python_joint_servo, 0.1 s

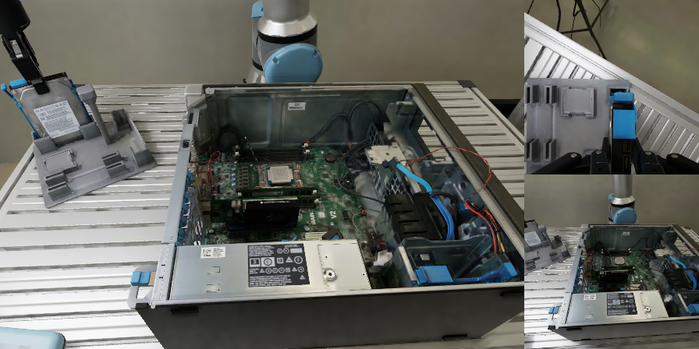R joints 5 -83 110 -116 -90 -204, 174 -487 150, -1 1 -100, -88 -48 0, 27. Camera 764 -92 485, -69 6 -72, 7 100 1
arm.servo_j([0.088, -1.446, 1.914, -2.031, -1.577, -3.565])
arm.gripper.move(0.027)

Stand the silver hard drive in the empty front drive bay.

arm.servo_j([0.088, -1.485, 1.846, -1.932, -1.576, -3.565])
arm.gripper.move(0.000)
